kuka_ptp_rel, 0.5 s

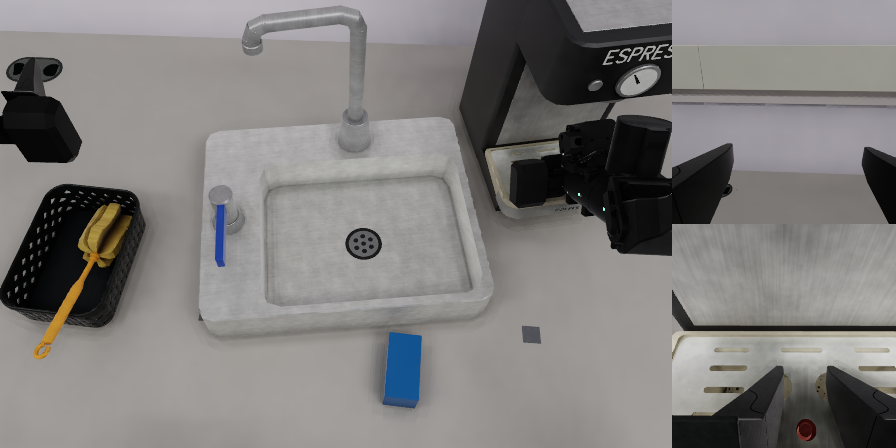R joints -2 130 57 36 -9 -7, 516 -305 48, 81 15 -56, 18 -98 0, 29. L joints 0 59 29 33 0 -1, 375 329 339, 100 2 -1, 2 -100 -2, 80. Camera -4 -6 710, 52 2 -85, 4 -100 0

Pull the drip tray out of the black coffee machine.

R: PTP_REL {A1 -0.38, A2 -5.71, A3 -2.91, A4 -9.57, A5 0.71, A6 -1.08}
R: GRIP(27.8)
